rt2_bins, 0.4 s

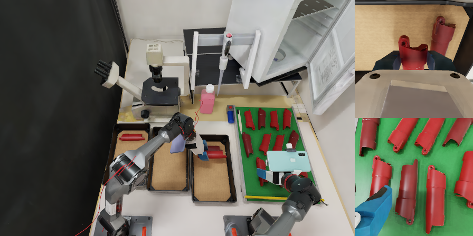R 203 -339 99, 56 -2 -83, -2 -100 1, 42. L 299 -86 83, 3 -31 -95, 100 0 4, 36. Camera -117 25 1007, 56 2 -83, 1 -100 -2

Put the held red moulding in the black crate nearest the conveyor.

0 124 129 109 129 128 128 173 130 128 100 130 132 129 197
